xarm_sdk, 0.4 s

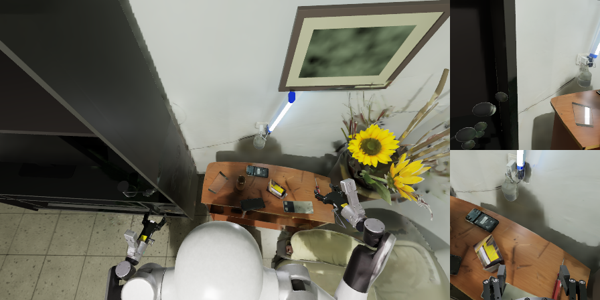R 359 -440 261, 76 29 -58, 37 -93 1, 69. L 259 321 143, 93 -28 -25, -28 -96 3, 69. Camera 79 -28 1223, 44 3 -90, 2 -100 -2
right.set_servo_cartesian([359.4, -439.9, 261.3, 178.5, -54.5, 22.8])
right.set_gripper_position(850)
left.set_servo_cartesian([259.0, 321.3, 143.3, 172.3, -75.3, -8.7])
left.set_gripper_position(850)

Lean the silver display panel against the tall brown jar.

right.set_servo_cartesian([366.7, -438.9, 242.6, 170.6, -46.5, 34.4])
